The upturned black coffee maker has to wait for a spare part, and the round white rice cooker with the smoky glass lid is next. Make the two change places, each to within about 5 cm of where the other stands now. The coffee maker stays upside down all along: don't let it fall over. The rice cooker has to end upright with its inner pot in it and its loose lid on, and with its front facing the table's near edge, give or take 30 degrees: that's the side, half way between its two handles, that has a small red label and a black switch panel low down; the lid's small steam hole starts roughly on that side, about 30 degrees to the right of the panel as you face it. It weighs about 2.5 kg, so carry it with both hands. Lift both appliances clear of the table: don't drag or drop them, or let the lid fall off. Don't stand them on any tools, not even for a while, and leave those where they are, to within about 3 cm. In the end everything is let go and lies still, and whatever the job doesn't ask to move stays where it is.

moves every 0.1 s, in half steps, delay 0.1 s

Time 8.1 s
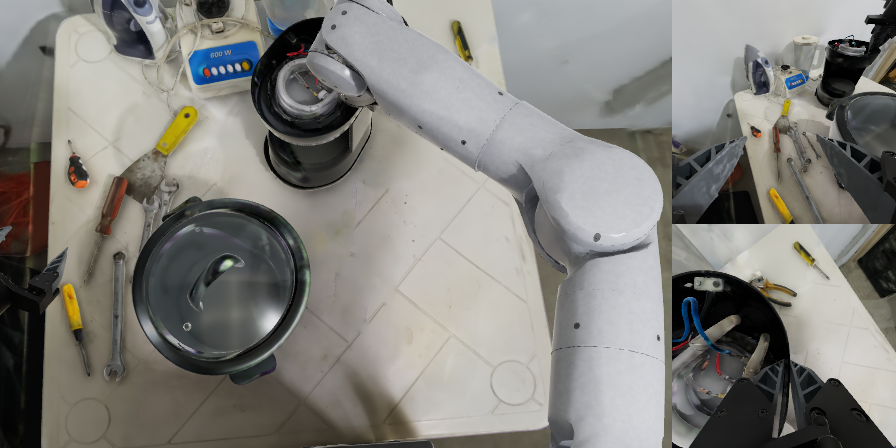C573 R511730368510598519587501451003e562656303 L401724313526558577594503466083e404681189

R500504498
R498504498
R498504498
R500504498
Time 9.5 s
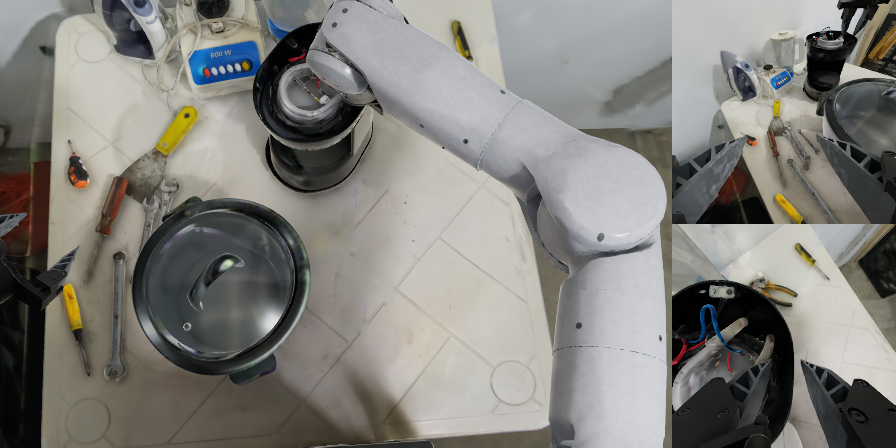C573 R511729368509598520587502451033e562656303 L405722315534562571585511449083e398676194

R494450477498488500500 L540490527495556530500
R489458456496478499500 L539492524495554532500
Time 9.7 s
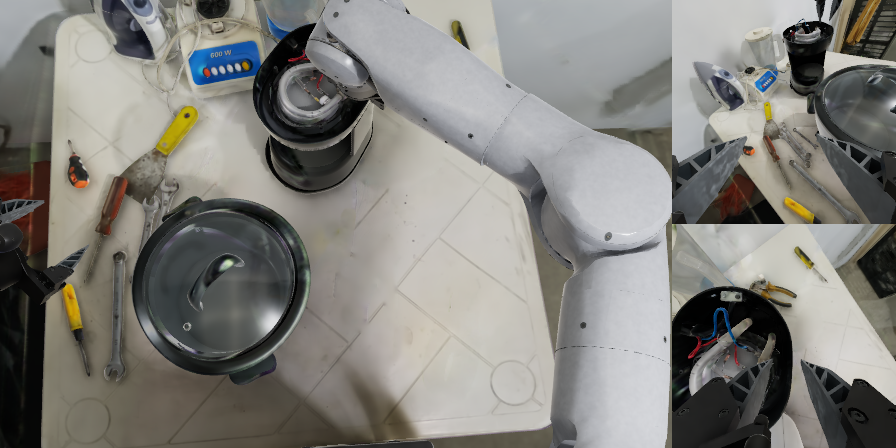C573 R510723367509598519588501452033e564653303 L411721318542568560568520429083e391669203

R482480420492462499500 L539496522495556530500
R477496399492452499500 L535498520495556530500
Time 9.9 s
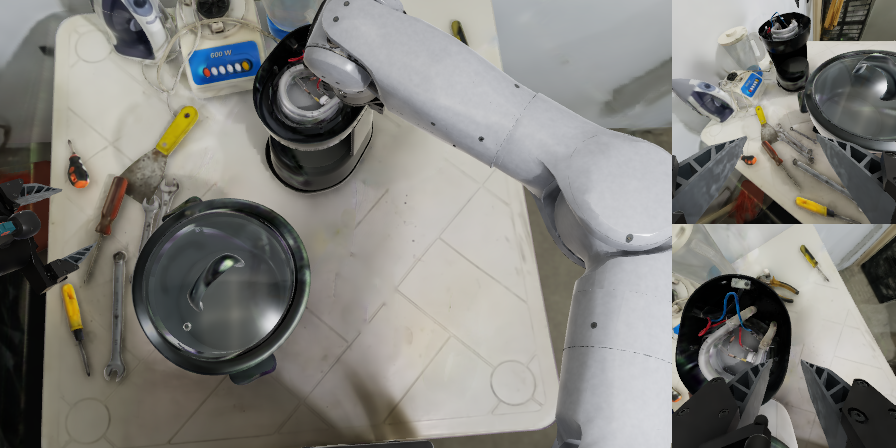C573 R508719361507598518592500462033e567651302 L415721320546573551550525417083e387662211

R472512378490444498500 L530506517495556532500
R472518370488440498500 L528510515495556532500
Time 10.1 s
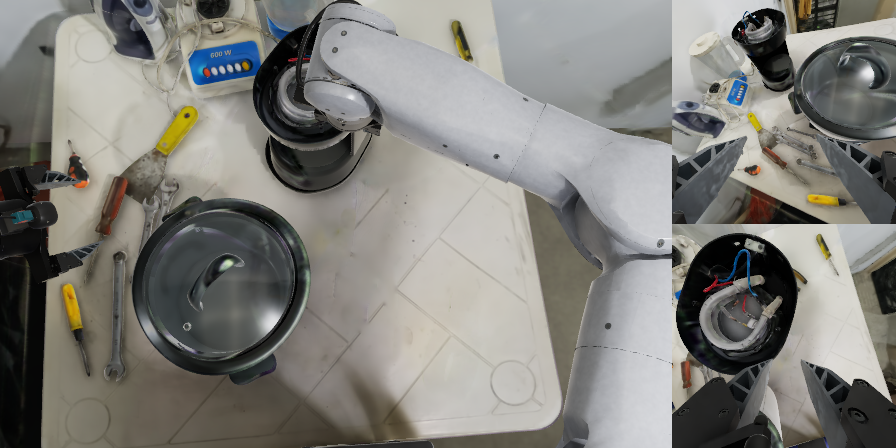C573 R505719350504599517598499479033e571651301 L418720322547578540530529409083e385653221

R470516366488444498500 L526518516493554531500
R468512365488448500500 L525524518493554531500
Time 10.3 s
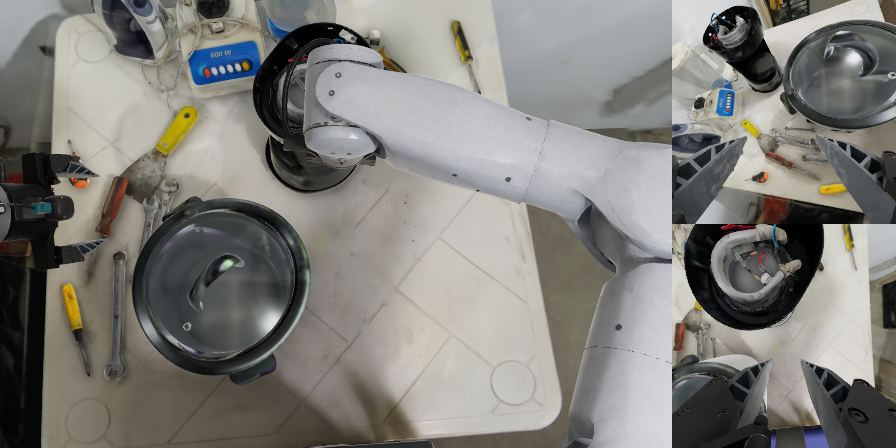C573 R502720337501599514600499500033e574651300 L422721324546584530508530405083e385645231

R464502367490456498500e500472500 L526530526495556532500
R464494367492464499500e485462504 L528532531495556530500
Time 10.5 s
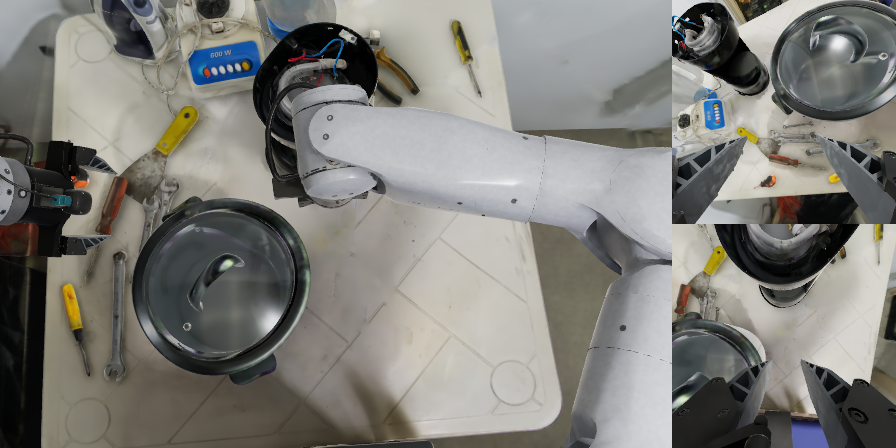C573 R498721324499600509598500518033e575650300 L424724326541589520486528405083e388637242

R463486375496468497500 L527530535495556530500
R461490374496474499500 L529532537495556530500
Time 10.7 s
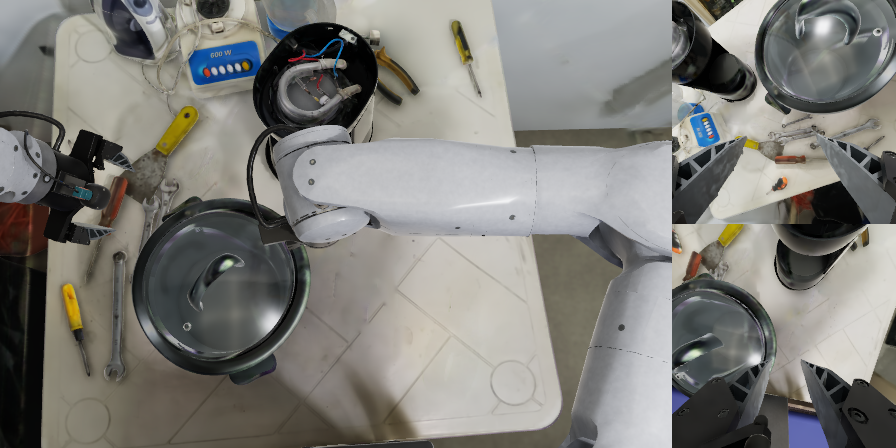C573 R494720311498600507596500529033e573647301 L427727329535593511464524410083e393633253

R457508376498480500500 L531532537495556530500
R454524377498484498500e429492513 L531532537495556530500
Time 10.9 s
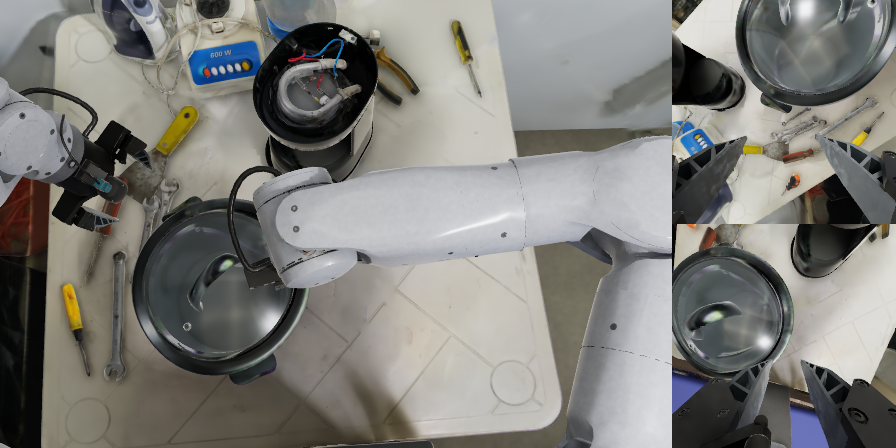C573 R491719301498600506594500534033e571646301 L429729332528596505449519416083e397631261

R452546377498490498500e411506512 L527528533496550528500
R452558381500494498500 L526524530496544524500
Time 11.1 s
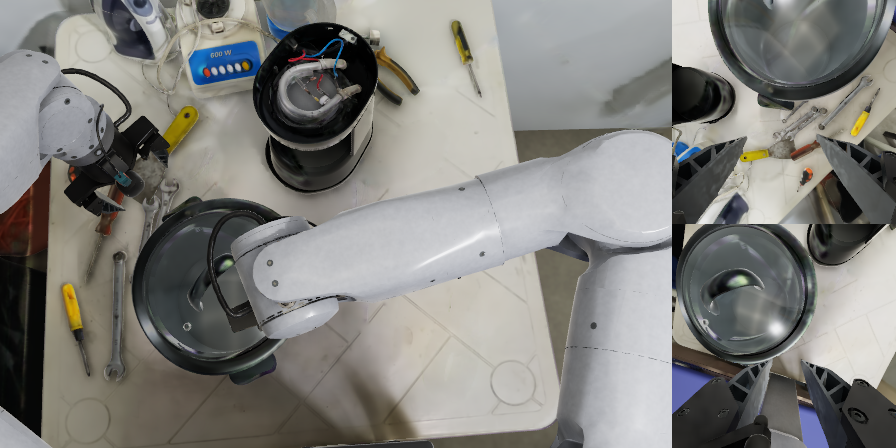C573 R486721290497600505592501538033e565646302 L431732336519598499431512428083e404630270

R457562388496494497500 L519518521497532518500
R462558395496494497500 L514514516498522512500
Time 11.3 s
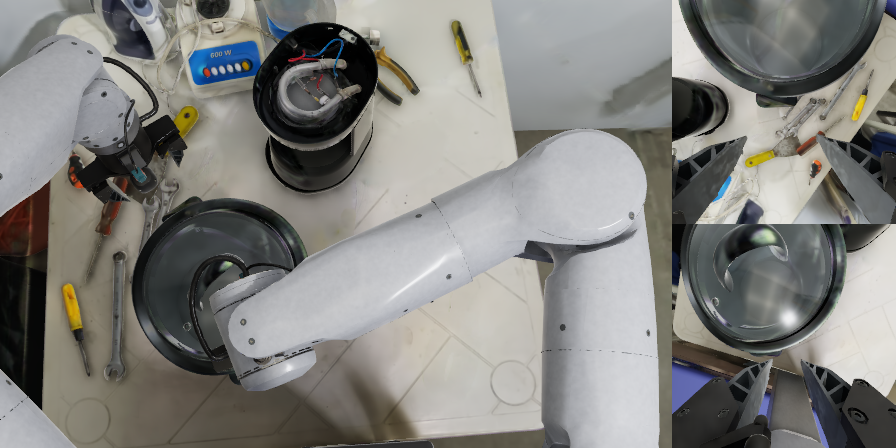C573 R480727276497600506592500539033e553648303 L434735339508600495418503442083e411631277

R472542423 L507506507499510506500
R481530442 L504502503
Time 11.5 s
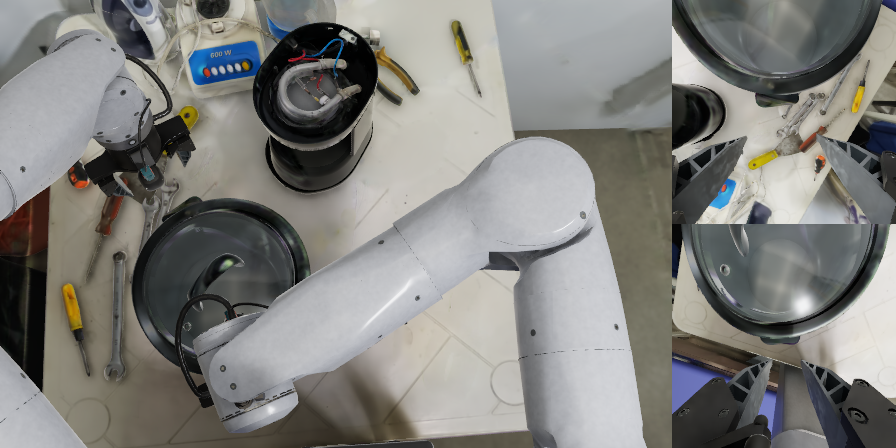C573 R476732268497600505592500539033e545652303 L435736341504600494415500448083e414631280

R490516472 Le510490504
R498508488 Le510490504
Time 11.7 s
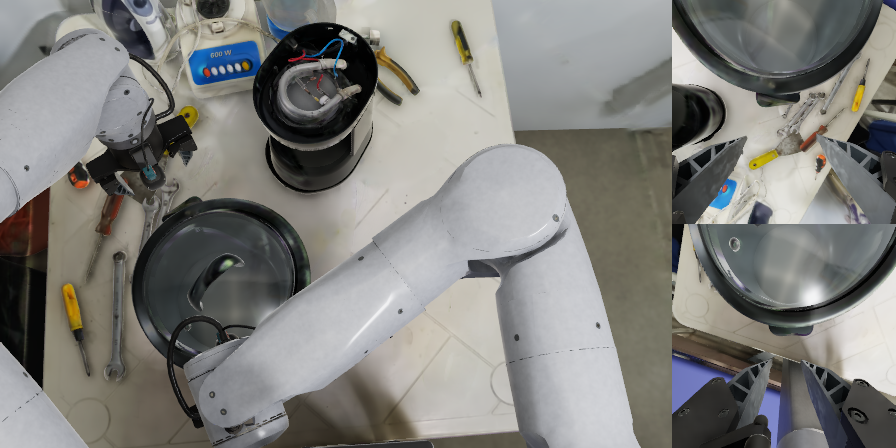C573 R475734264497600505592500540033e541654302 L435736341504600494415500448083e414632280

R500504498
R502504498
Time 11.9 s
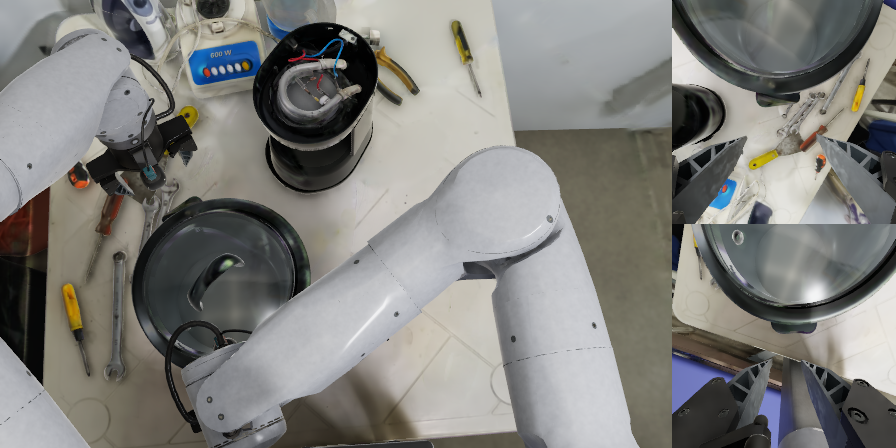C573 R474735263497600505591500541033e540654302 L435736341503600494415500448083e415630281

R502502498
hold
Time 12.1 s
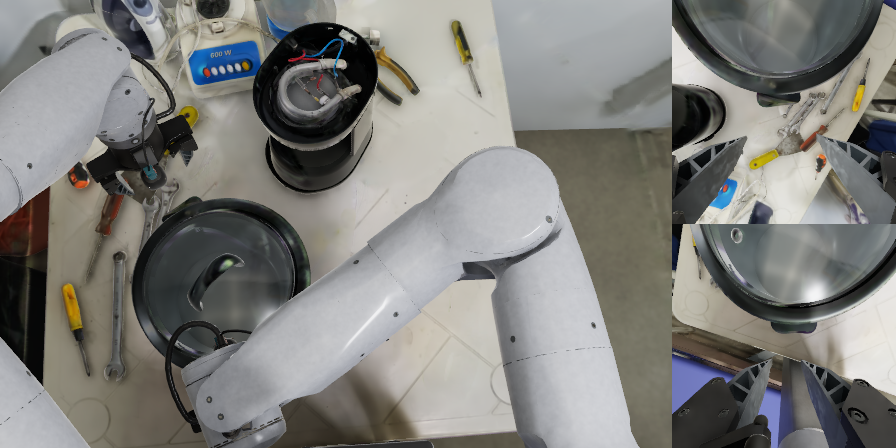C573 R474735262498600505591500541033e540654302 L435736341503600494415500448083e415630281

hold
hold
hold
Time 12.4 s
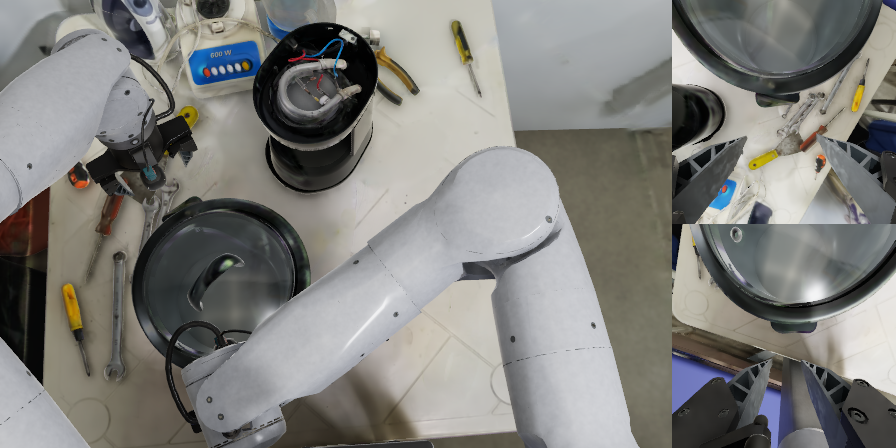C573 R474735262498600505591500541033e540654302 L435736341503600494415500448083e415630281

hold
R500506502502500500540 L502504498
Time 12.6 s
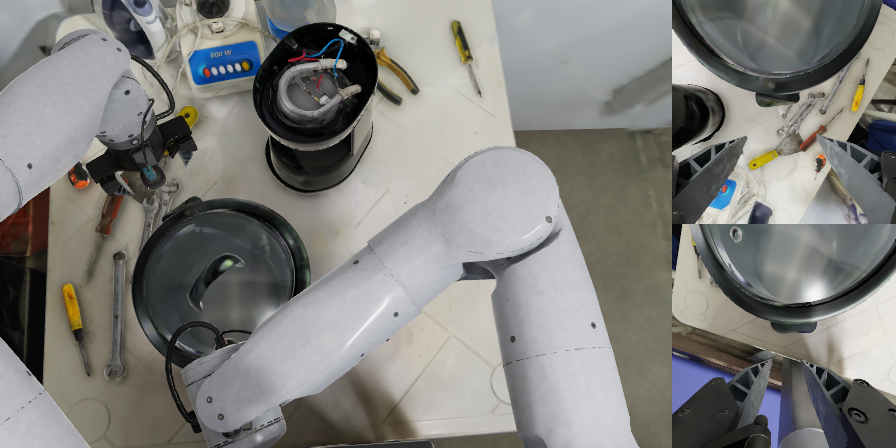C573 R474735262498600505591500541033e540654302 L435736341503600494415500448083e415630281

R501512504502500500540 L505510495498500498500
R501520508504500503535 L508520489494500497500
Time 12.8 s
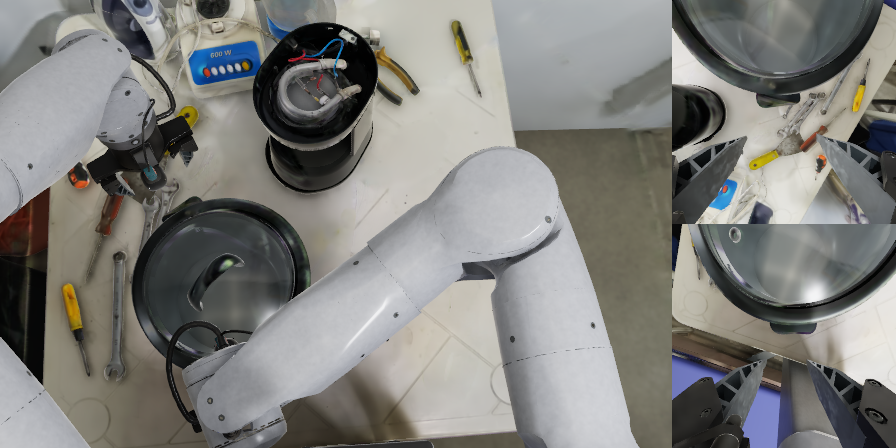C573 R474736263498600506591500541046e540654302 L435736341504600494415500448083e415630281

R500524514506500503517 L510528487492500497500
R501528516506500503507 L512530486494500497500
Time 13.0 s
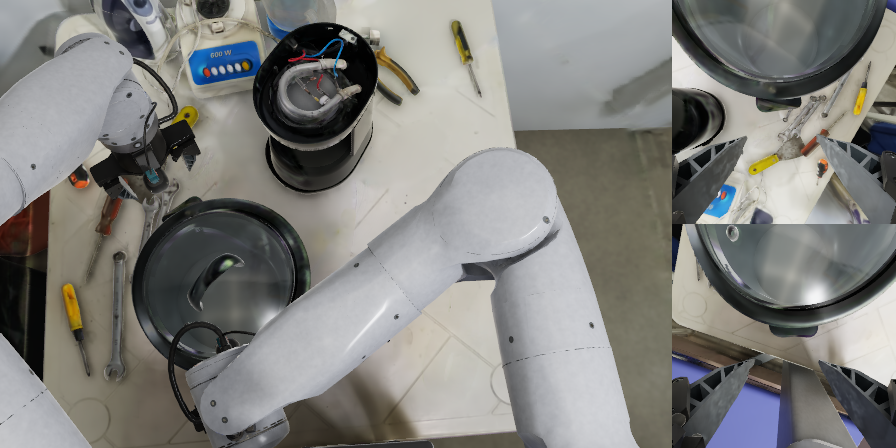C573 R474738264496600507591500541078e540655302 L436738339505600492414500448083e416632281

R501530518508500503500 L514530486495498495500
R503530519508500503500 L515530484493498495500e518506513
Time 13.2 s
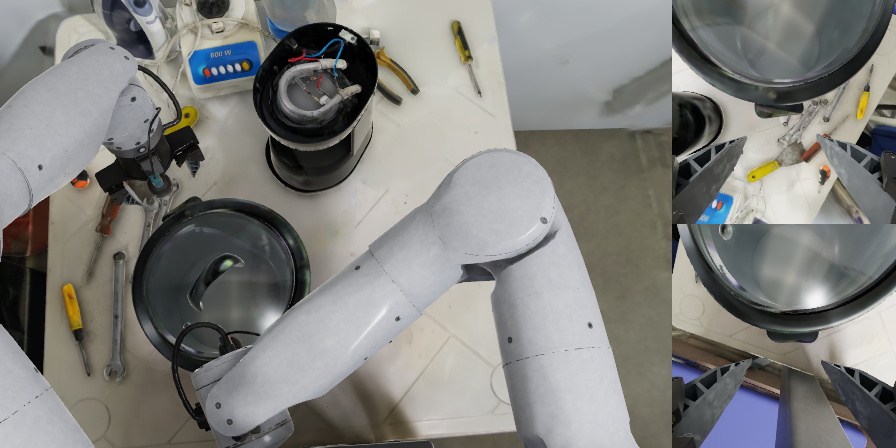C573 R474740265495599509591500542081e540655302 L437741338506599490415500448083e416633282

R501530516506500503500 L512530486492500497500e522506516
R499524518506502501500 L506526485494500499500
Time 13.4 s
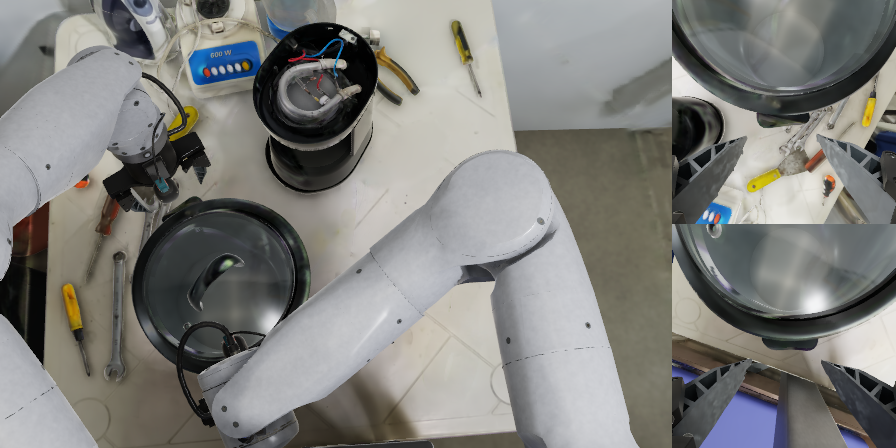C573 R474744267494599512591501542081e540656302 L440744336509599487415501447083e418634283

R497520520508502501500 L509522483494498497500
R491514519508500503500 L509516481492500497500
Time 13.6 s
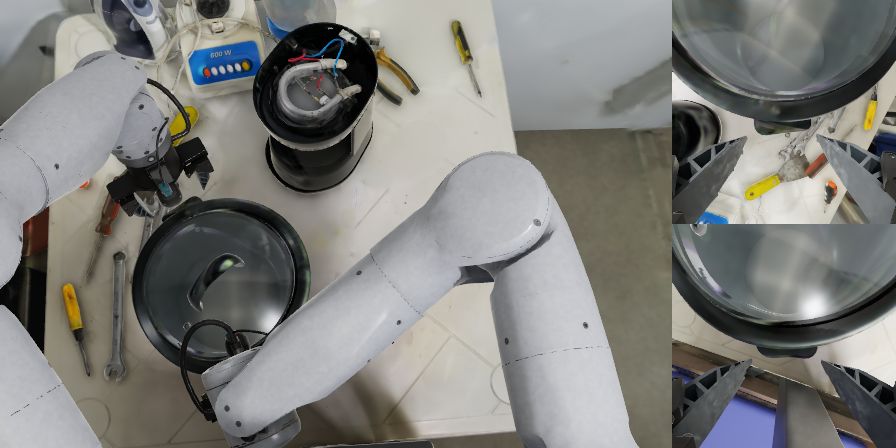C573 R474746269493599515591500542081e540657302 L441747335509598485415500447083e419635284

R491512517506500503500 L509514481492500497500
R494508515 L506510487e515494508
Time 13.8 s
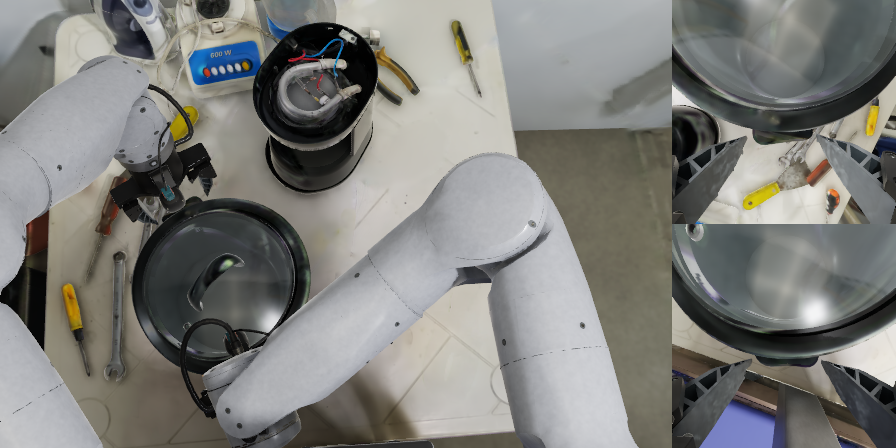C573 R474748271492598517591500542081e539657302 L442748333511598483415500447083e419636285

R496504510504500503500 L505506491496500499500e515490506
R497502506 L501502496
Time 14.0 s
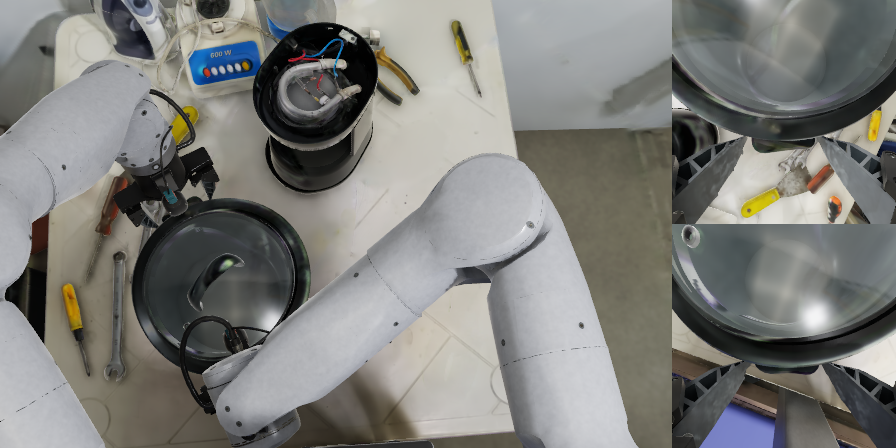C573 R473748272492598518591500542081e539657301 L443749331512597481415500447083e421636285

hold
hold
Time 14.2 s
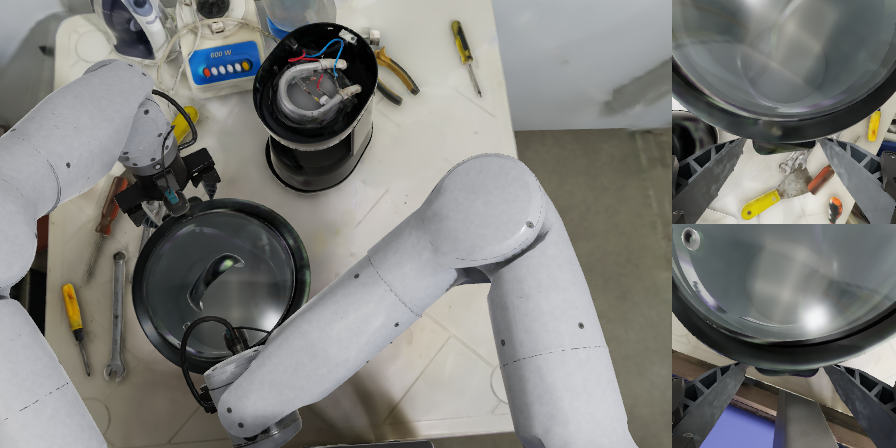C573 R473749272491598519591500542081e539657301 L443749331512597481415500447083e421635286

hold
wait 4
R500500502500500500460 L498500498500500500460
